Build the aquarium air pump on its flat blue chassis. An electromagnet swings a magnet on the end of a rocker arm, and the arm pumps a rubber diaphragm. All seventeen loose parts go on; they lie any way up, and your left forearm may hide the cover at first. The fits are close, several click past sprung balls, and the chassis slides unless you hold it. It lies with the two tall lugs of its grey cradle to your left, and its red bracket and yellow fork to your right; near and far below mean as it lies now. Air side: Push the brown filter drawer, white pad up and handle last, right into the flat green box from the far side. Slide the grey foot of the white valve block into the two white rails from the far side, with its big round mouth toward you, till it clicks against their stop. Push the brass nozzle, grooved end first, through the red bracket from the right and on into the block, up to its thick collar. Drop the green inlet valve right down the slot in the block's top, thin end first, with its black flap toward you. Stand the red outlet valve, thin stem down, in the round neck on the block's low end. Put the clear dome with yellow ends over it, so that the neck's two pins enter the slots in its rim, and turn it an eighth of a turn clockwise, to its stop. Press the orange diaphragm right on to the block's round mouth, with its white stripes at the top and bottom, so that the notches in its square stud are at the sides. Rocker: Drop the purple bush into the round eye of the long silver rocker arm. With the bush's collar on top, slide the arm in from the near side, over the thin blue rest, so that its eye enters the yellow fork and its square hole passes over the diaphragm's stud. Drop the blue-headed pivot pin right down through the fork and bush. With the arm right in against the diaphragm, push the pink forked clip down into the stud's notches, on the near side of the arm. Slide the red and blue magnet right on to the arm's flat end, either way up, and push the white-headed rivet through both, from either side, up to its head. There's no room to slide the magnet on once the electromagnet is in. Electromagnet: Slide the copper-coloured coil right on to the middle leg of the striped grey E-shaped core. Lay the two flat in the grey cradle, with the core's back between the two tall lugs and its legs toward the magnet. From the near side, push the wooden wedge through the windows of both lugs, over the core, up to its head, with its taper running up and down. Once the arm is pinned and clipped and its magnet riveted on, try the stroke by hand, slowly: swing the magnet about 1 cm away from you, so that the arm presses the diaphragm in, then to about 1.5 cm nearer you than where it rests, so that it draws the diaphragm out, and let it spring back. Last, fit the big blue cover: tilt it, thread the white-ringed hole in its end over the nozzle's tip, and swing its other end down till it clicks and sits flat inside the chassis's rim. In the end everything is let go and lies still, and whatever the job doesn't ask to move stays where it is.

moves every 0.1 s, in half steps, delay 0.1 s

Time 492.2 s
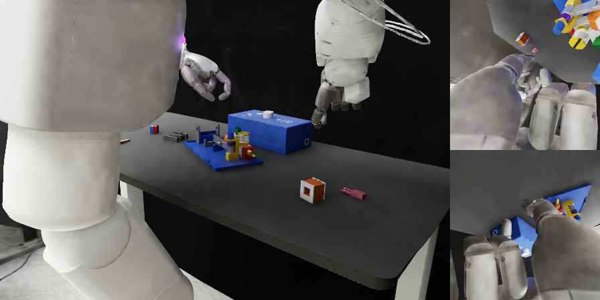C518 R556557464489598513445505417030e532479365 L493548499530578445588500548015e392473545

hold
R506514491495504496500e500504500
R521546471481514487500e498516501
R536578443468522476500e495530503
R541588420463526468500e490536500
R542578410460526464500e486538498
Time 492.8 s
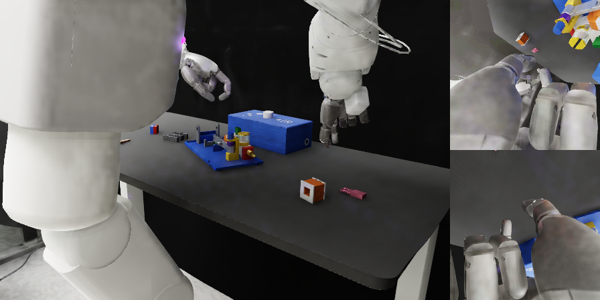C518 R563569455504600496435500424030e531483365 L493548499530578445588500548015e392473545

R534556420467522467500e486534498
R518532449481512479500e490520497
R503512480493504493500e496508498
hold
